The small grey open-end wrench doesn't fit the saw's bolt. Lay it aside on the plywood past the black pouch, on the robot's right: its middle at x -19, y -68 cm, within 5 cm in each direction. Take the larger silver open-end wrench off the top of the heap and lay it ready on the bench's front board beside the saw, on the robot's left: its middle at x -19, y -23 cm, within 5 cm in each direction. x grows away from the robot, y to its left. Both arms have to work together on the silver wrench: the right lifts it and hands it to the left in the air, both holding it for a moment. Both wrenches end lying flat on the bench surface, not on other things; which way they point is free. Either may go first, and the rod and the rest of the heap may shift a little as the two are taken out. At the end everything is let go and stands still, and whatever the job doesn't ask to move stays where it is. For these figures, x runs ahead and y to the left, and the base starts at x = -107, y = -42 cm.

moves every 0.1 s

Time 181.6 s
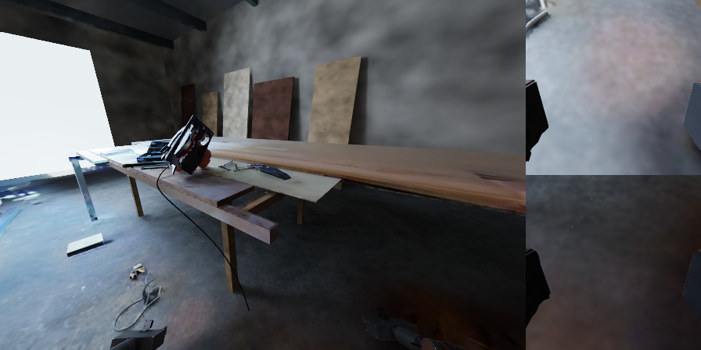C517 R614703388498567575600503500072e619659255 L385708380498569572600499504072e384658249 E500517

R500496500500500500466 L500496500500500500471
R501492501500500500466 L500493500500500500471
R501494501500500500486 L501495500500500500489
R501498502
hold
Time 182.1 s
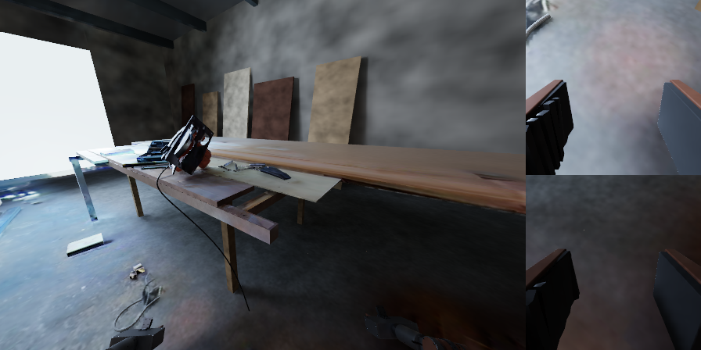C517 R614701387498567575600503500040e619659255 L384706380498569573600499504045e384658249 E500517

hold
R498498502e502500502
R490493507500499503500e503499508
R479487512499496505500e504498517
R469480517498494506500e507497527
R462473520496493506500e509494535
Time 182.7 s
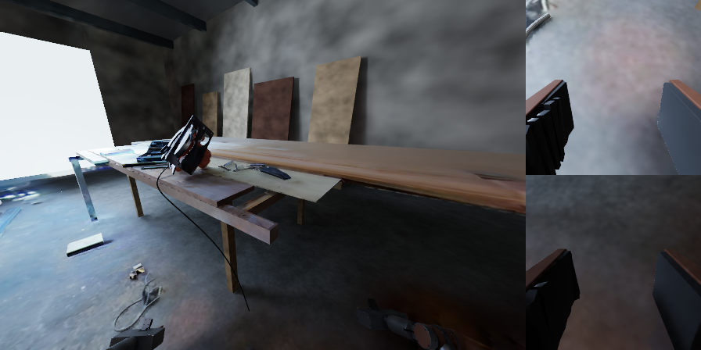C517 R605697391490568572599509505040e620658261 L385706380498569572600499504044e384658249 E500517

R457466520495492506500e510491542
R455460519495490506500e511488546
R456457514494489505500e513483550
R460454508492489502500e514478553
R466453501491489499500e515473554
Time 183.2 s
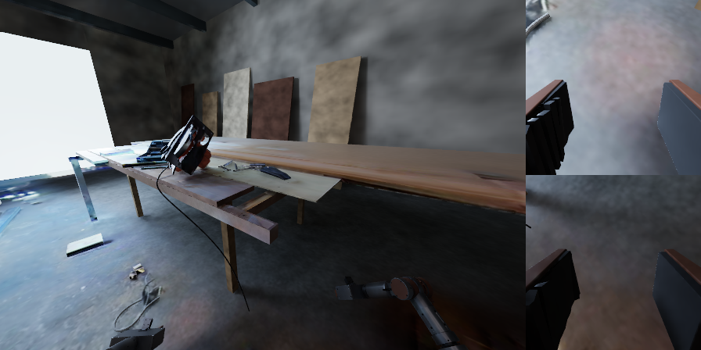C517 R579675396470577556595520523040e626649288 L385707380498569572600499504044e384658249 E500517

R475451496491490497500e516468554
R486452490490491495500e517464552
R498454486489493492500e518460549
R509455483489495489500e518456546
R519456481490497487500e518454540
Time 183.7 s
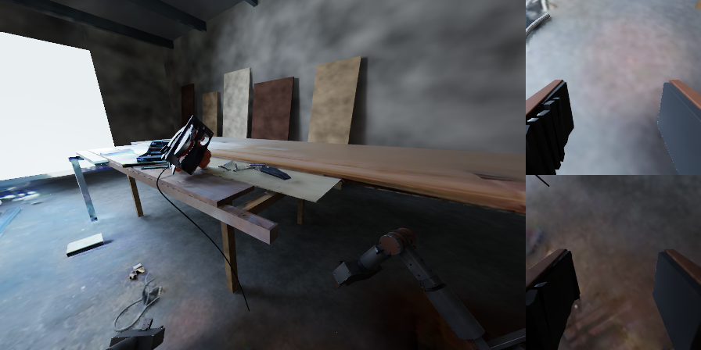C517 R576653386476591533594513532040e634630313 L385707380498569572600499504044e384658249 E500517

R527457480491499486500e519453535
R534459479492501485500e519454529
R539460479492503485500e518456524
R540462479493504485500e516458519
R538464481494504486500e515462514
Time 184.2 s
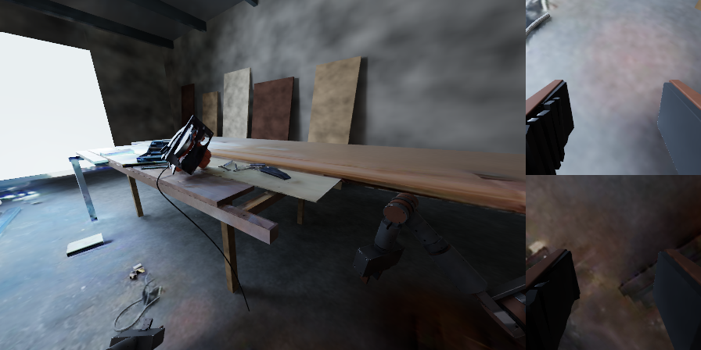C517 R594633374503598518595492530040e642609326 L385707380498569572600499504044e384658249 E500517

R534468483496505489500e513468510
R528474486497505491500e511475506
R521481489498504493500e508481504
R513488494499502496500e505488502
R506496499e503495501
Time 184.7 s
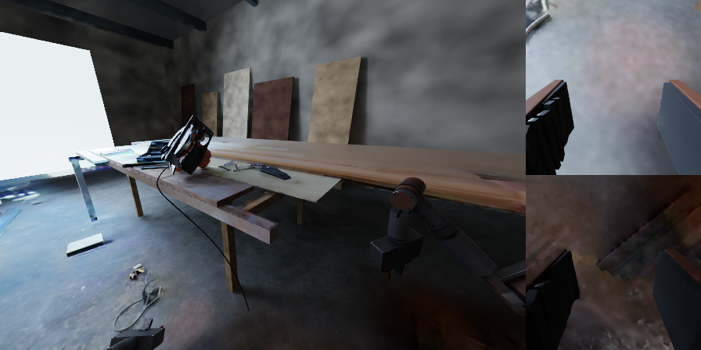C517 R605623368517598513595481525040e647598330 L385707380498569572600499504044e384658249 E500517

R502499501
hold
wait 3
R499500500e500499501
R494498501500497500500e499495502
R489495502499493501500e498490504
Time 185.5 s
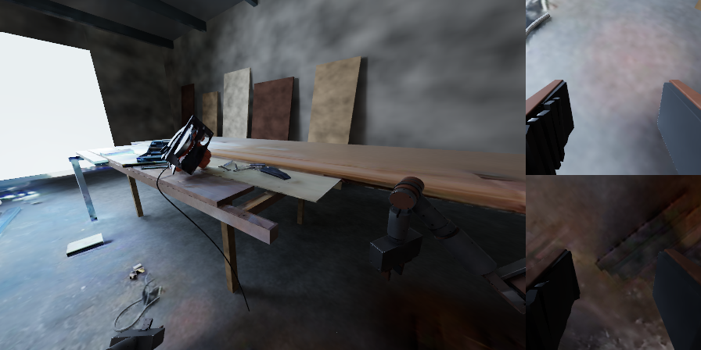C517 R604622368517598512594481528040e647596330 L385707380498569572600499504044e384658249 E500517

R483491503499489502500e498485506
R478489503499486502500e498480508
R475487502499485502500e497475508
R473485500498483502500e497470509
R472483499497481502500e497465508
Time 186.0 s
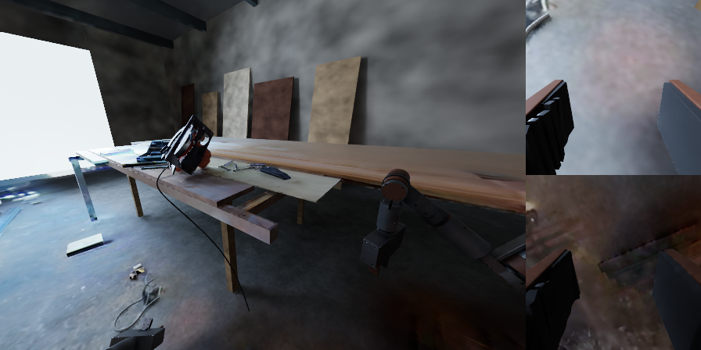C517 R591617368509599512583486554040e646584334 L385707380498569572600499504044e384658249 E500517

R472481497497481503500e498462507
R472479494497482503500e499458505
R475478493497483503500e499454503
R478476492497484503500e500452500
R481475492497486503500e501449497
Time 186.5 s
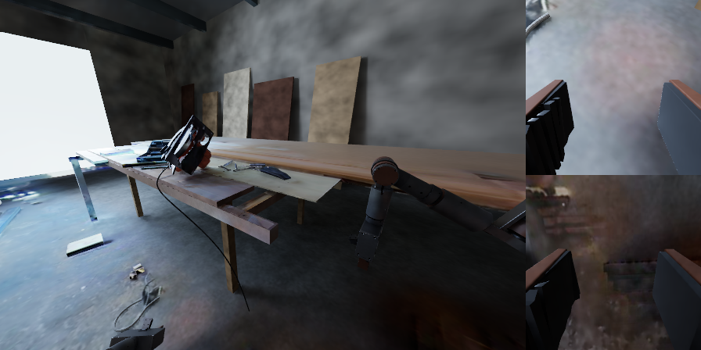C517 R577606364499600506561495579040e646561335 L385707380498569572600499504044e384658249 E500517

R484473493497488504500e502447493
R488471494498491505500e504447488
R491469497499494506500e505447484
R494466501500497506500e505448480
R496462505501499508500e506449476
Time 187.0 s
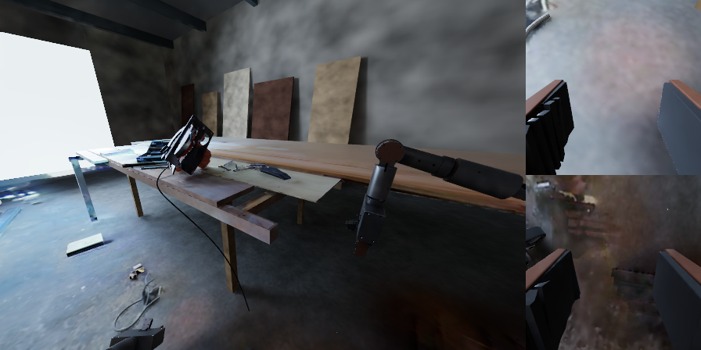C517 R571591361487599501549505587040e648534327 L385707380498569572600499504044e384658249 E500517

R498459509503501509500e507452472
R502456513505503509500e508455469
R505452516507504510500e509458466
R508449519508506511500e510462464
R511447520510507511500e510467464
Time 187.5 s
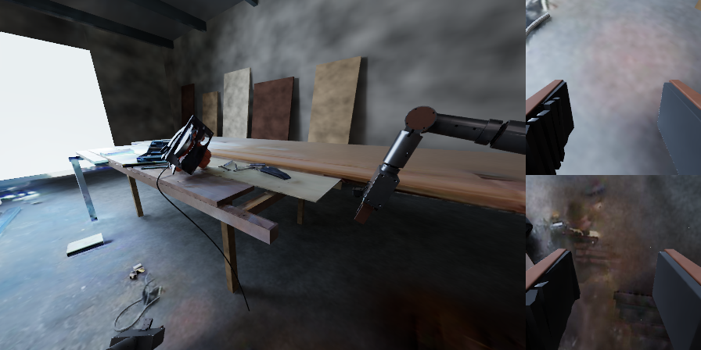C517 R572567369469594512553507584040e652513311 L385707380498569572600499504044e384658249 E500517

R514445520511507511500e510471464
R516445519511507511500e509475465
R518447518511507510500e508479467
R518451515510507509500e507483470
R517457512509506507500e506487474
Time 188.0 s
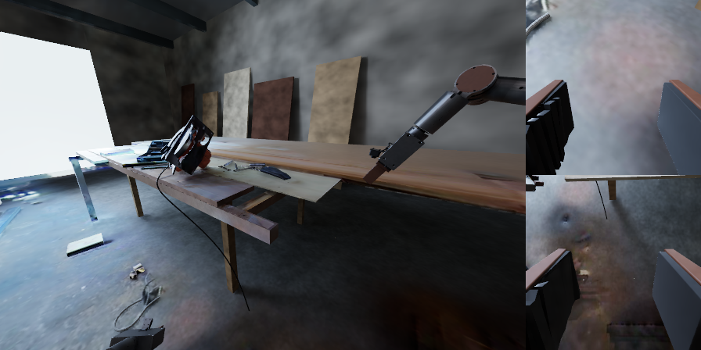C517 R580541378455583533562503578040e657501295 L385707380498569572600499504044e384658249 E500517

R515465509508504505500e505491479
R512474506506503504500e504494484
R508485503504502503500e503497490
R503494501e501499496
hold
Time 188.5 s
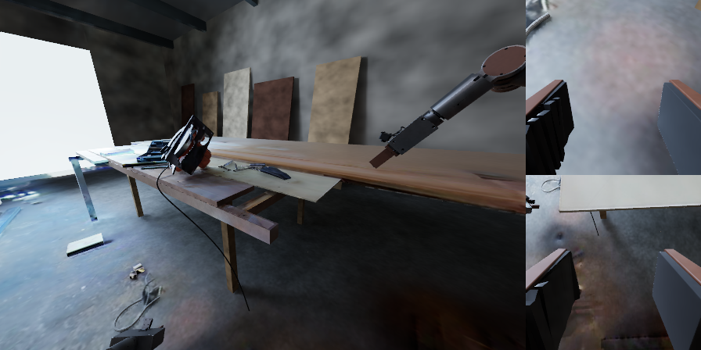C517 R584531381452577542565500576040e658499289 L385707380498569572600499504044e384658249 E500517

hold
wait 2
L498499502e496500502
L492494506501500499500e491499504
L484486511502499498500e484498507
L476478517504499497500e477496511
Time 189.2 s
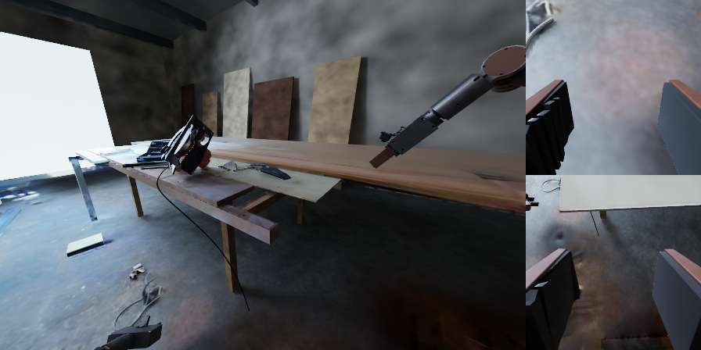C517 R584531381452577542565500576040e658499289 L380703382499568573600496505044e378657251 E500517

L470470523505499496500e470493514
L464460527506498496500e464490518
L461449530508498495500e459486520
L461439532509499494500e455482521
L461428533510500494500e452476524
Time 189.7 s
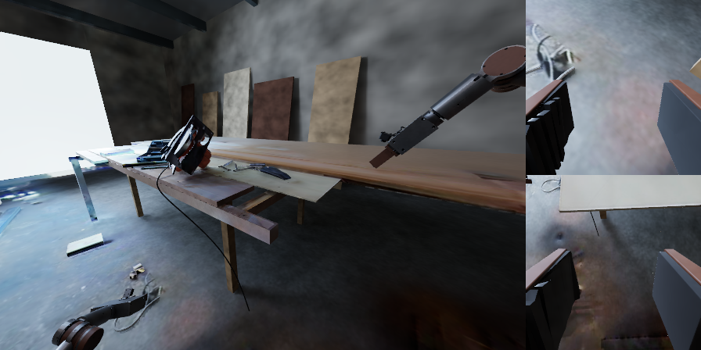C517 R584531381452577542565500576040e658499289 L362678397504557582599485506044e358650260 E500517

L464416534511501494500e451471525
L468407531512502493500e450465525
L473398527513503493500e451460524
L480391522513504494500e453455523
L489386516512506494500e455450522
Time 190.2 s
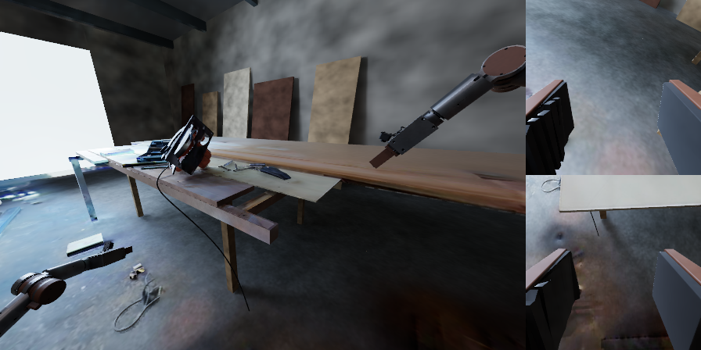C517 R584531381452577542565500576040e658499289 L348626411515536592596471495044e333630272 E500517

L498383508512508494500e458445519
L506382501512509494500e462443515
L514386493511509495500e467441512
L521392485510510497500e472441508
L527400479509510498500e476442505
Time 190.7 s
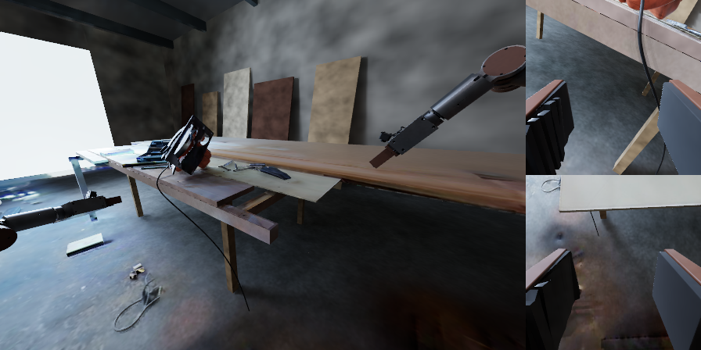C517 R584531381452577542565500576040e658499289 L356567408534516593589465473044e315600278 E500517

L531408475508510498500e481444502
L534420471506511499500e485447500
L534431470505510500500e489451498
L532442471504508501500e492457496
L530455473503507501500e495464496
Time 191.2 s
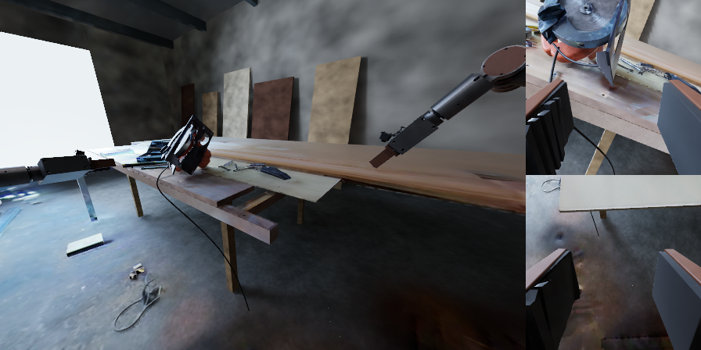C517 R584531381452577542565500576040e658499289 L373530394551507586582467454044e308575278 E500517

L525465477503506500500e497472495
L518476483502505500500e498480496
L510488491e499488498
L503496497e500495500
hold
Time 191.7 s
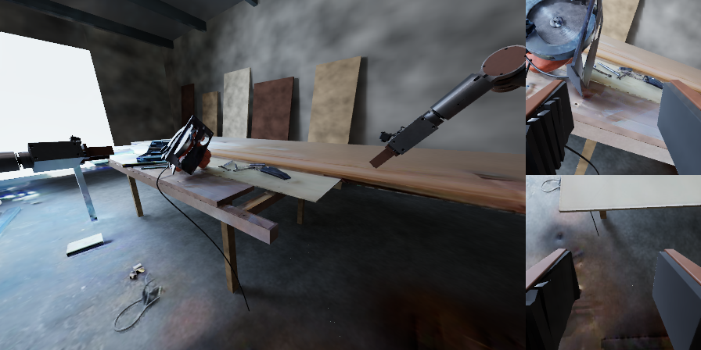C517 R584531381452577542565500576040e658499289 L380521388556504583579468448044e307567277 E500517

hold
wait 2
L499499500e500497499
L495496501499498502500e499491498
L490493503499496505500e499483497
L487486503500495507500e500475495
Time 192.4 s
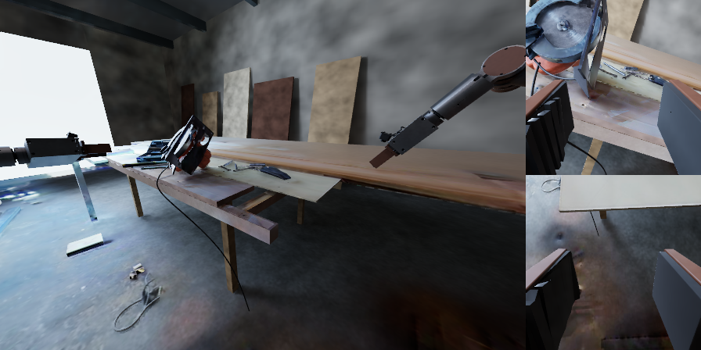C517 R584531381452577541565500576040e658499289 L378519388553507584582470451044e307564276 E500517

L486482503499493509500e501468494
L487476502499492510500e504461495
L493471502499493511500e507456497
L499463500500494512500e512450498
L510459499500494514500e518446502
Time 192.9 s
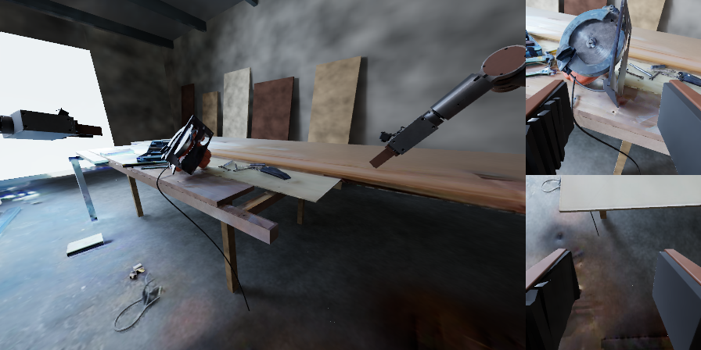C517 R584531381452577541565500576040e658499289 L373503389538518591593489464044e312539274 E500517

L523457498500495514500e525444506
L539457497500498514500e532443511
L555460496500500514500e539445515
L571465494499502514500e547447521
L586474492498505513500e554452526
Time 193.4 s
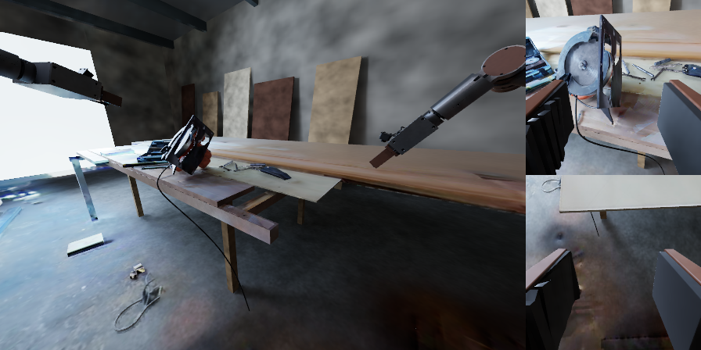C517 R584531381452577542565500576040e658499289 L398483387529528591593512466044e331511282 E500517

L599485489497508513500e560459529
L608498486495510512500e565466532
L614510481493512511500e570474534
L616522475491514510500e572483534
L615534469489515509500e573492533
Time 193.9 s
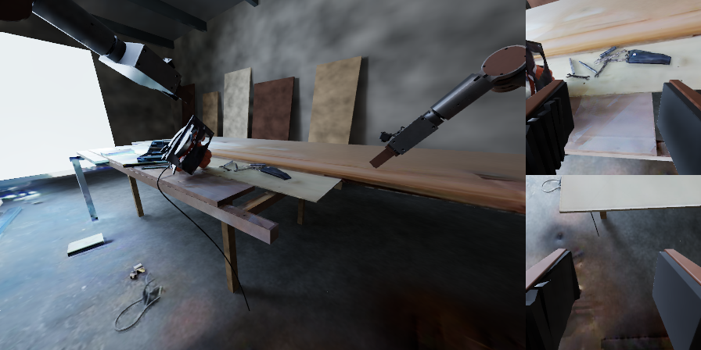C517 R584531381452577542565500576040e658499289 L454485378539545580581524447044e365497298 E500517

L610543463487516508500e573500532
L602549458485516508500e572507529
L592553454485516507500e569513525
L583555451484515507500e564518521
L571553449484514507500e561520517
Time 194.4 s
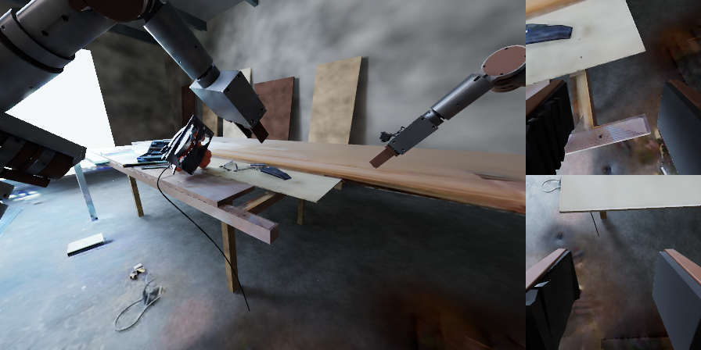C517 R584531381452577542565500576040e658499289 L498508359548567556563518425044e398500311 E500517

L560550450485513506500e554522513
L549544453485512505500e546522510
L539538458487510505500e539520507
L529531465489508504500e531517504
L520522473492506502500e521514503
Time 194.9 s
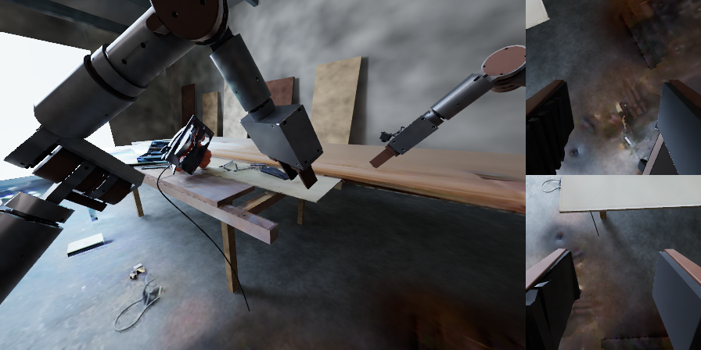C517 R584531381452577542565500576040e658499289 L522529335549583528546503411044e421510316 E500517

L512513484495504501500e512509502
L506506493497502501500e505504501
L502502497
L501502498
L501501499
L501501499
L501501498
L501501499
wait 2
Re491489492
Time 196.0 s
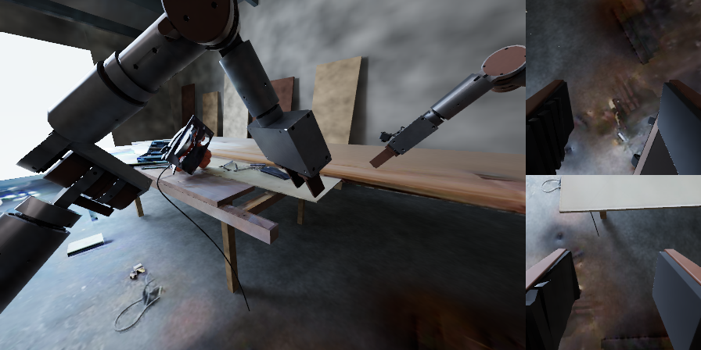C517 R584531381452577542565500576040e658499289 L524532333549584524544500410044e423511316 E500517

Re483480485
Re478477483
Re486483489
R500498501e493487493
R500497501e495485494
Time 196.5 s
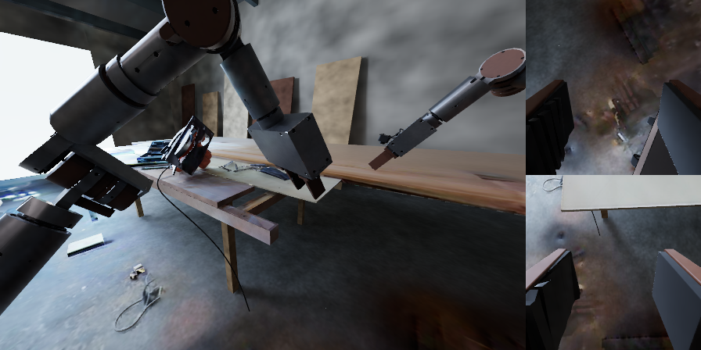C517 R583533381451577541565500576040e654493284 L524533333549584524544500410044e423512316 E500517

R501497501e495484494
Re497486495
Re498488497
Re500489498 L500502500
Re501489498
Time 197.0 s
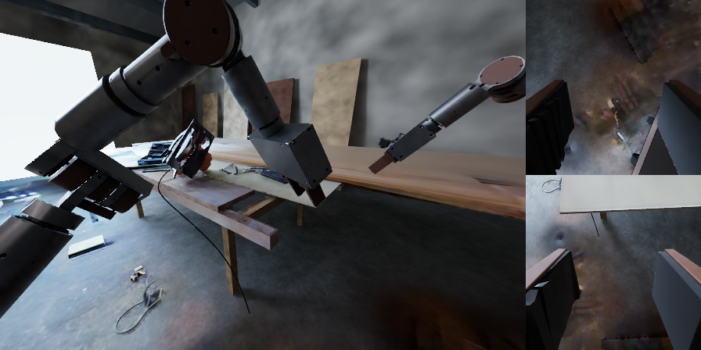C517 R582538380452577542566500575040e650494281 L522538332549584523543500410044e420515318 E500517

Re501491499 L500502500
R500503500e502490499 L500503499
Re502490499 L500502500
R500502500e502491500 L500503500
Re502491500 L500502500
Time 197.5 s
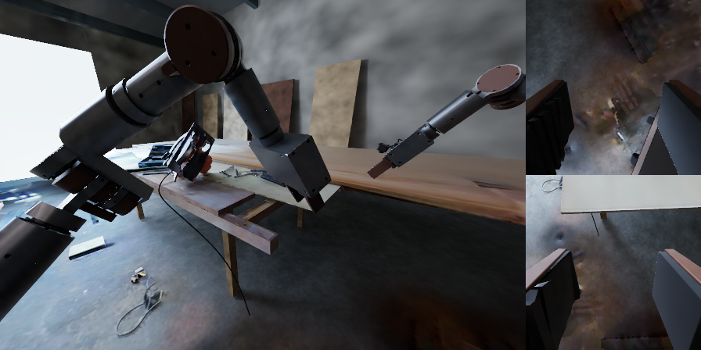C518 R578543379452577542566500576040e648495281 L519544331549584523543500410044e416519320 E500517

R500503500e502491500 L500503499
R500502500e502491500 L500502500
R500503500e502490500 L500503500
R500502500e502490500 L500502500
R500503500e502490500 L500503499
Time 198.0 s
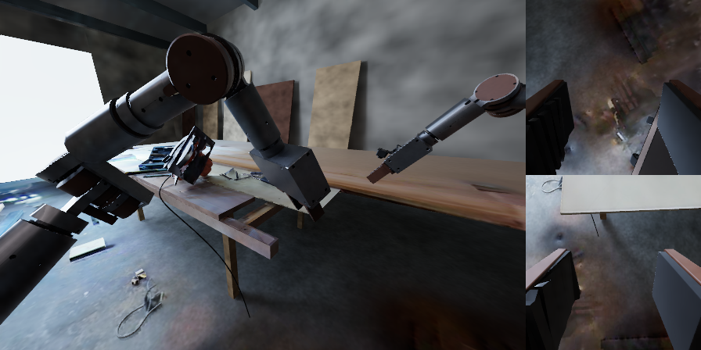C517 R583545383452577542565500576040e653494284 L523546335549584523543500410044e419519325 E500517

R500502500e502490500 L500502500
R500504500e502491500 L500503500
R500502500e501490500 L499503500
R500503500e502490501 L500504499
R500502500e501490501 L500502500
